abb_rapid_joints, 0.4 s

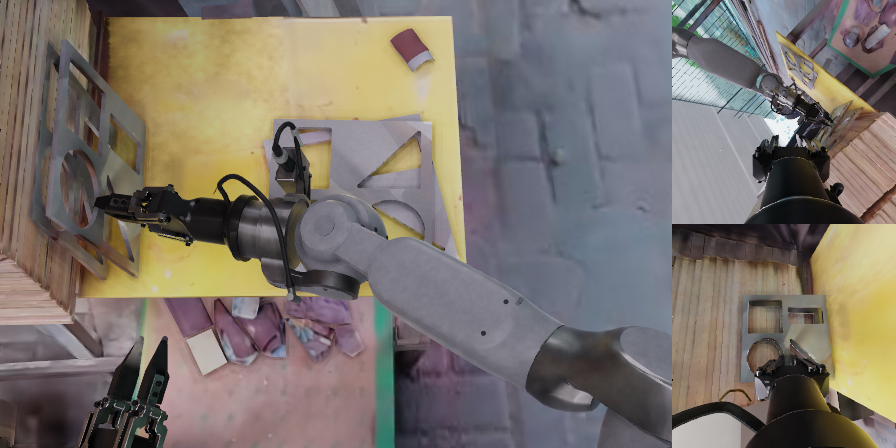R joints -17 72 -46 65 127 -23 -10, 529 223 105, 26 94 -23, -2 -23 -97, 14. L joints 115 -62 -19 -129 124 21 -8, 328 135 234, 96 -28 0, 20 67 -71, 40. Camera 134 -30 1069, 35 -2 -94, -4 -100 0
T_ROB_R: MoveAbsJ [-17.1,72.5,-46.1,65.4,127.2,-22.7,-9.5], vmax, fine, tool0;
T_ROB_R: g_MoveTo 13.8;
T_ROB_L: MoveAbsJ [115.4,-62.4,-18.6,-129.2,124.4,21.4,-8.5], vmax, fine, tool0;
T_ROB_L: g_MoveTo 39.9;

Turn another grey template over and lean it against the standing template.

T_ROB_R: MoveAbsJ [-17.3,73.0,-46.6,64.1,126.7,-22.7,-10.6], vmax, fine, tool0;
T_ROB_R: g_MoveTo 0.0;
T_ROB_L: g_MoveTo 40.3;
